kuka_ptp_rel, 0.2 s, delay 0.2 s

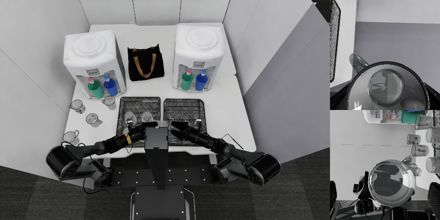R joints 30 67 -9 -41 -59 111, 179 -64 263, 43 90 -2, -1 -2 -100, 99. L joints -40 75 -14 30 -57 -104, 189 28 252, 41 -91 -5, 3 -4 100, 70. Camera -162 -4 1091, 47 -2 -88, -3 -100 1

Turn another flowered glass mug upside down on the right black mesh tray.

R: PTP_REL {A1 -0.06, A2 0.08, A3 0.05, A4 0.00, A5 -0.14, A6 -0.06}
R: GRIP(99.6)
L: PTP_REL {A1 0.51, A2 0.10, A3 -0.19, A4 1.09, A5 0.16, A6 -0.51}
L: GRIP(28.6)
